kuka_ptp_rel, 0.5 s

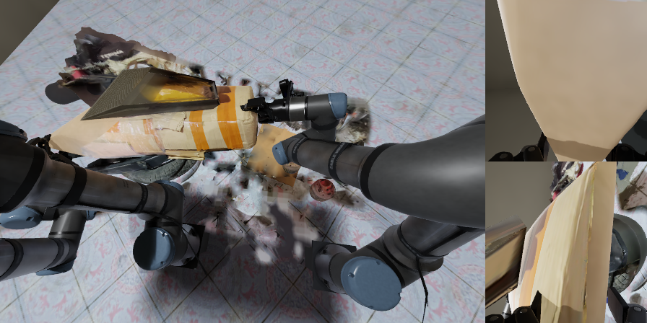R joints -58 -115 -119 25 139 57, 482 86 502, 9 95 -31, 16 -32 -93, 68. L joints 10 -105 -139 26 22 126, 303 778 501, 86 45 -23, -21 -10 -97, 56. Camera 84 5 1017, 37 11 -92, 12 -99 -7

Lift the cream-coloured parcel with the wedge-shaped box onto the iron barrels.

R: PTP_REL {A1 -1.79, A2 2.01, A3 -3.90, A4 2.15, A5 -0.02, A6 -0.09}
R: GRIP(27.5)
L: PTP_REL {A1 -1.09, A2 1.70, A3 -2.23, A4 -0.44, A5 -0.35, A6 1.12}
L: GRIP(17.1)
